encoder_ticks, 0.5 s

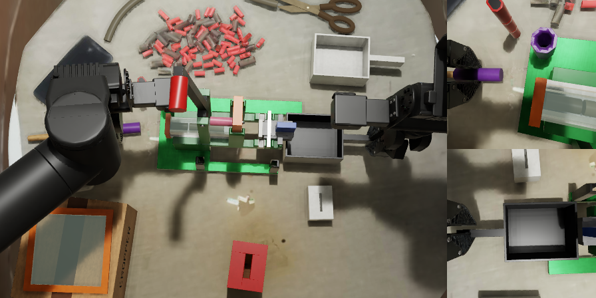R joints -112 -52 155 -115 -62 32 10, 338 -295 43, 2 10 -99, 97 -25 -1, 10. L joints -51 26 -78 -86 -30 52 -76, 452 132 17, 1 5 -100, -99 11 0, 18. Camera 176 -3 1005, 20 -4 -98, -20 -98 0
777,1453,3808,744,1346,2412,2162,10,1471,2349,1157,1068,1706,2643,1185,18

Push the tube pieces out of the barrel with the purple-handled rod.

777,1453,3808,744,1346,2412,2162,0,1445,2401,1160,974,1698,2675,1131,0
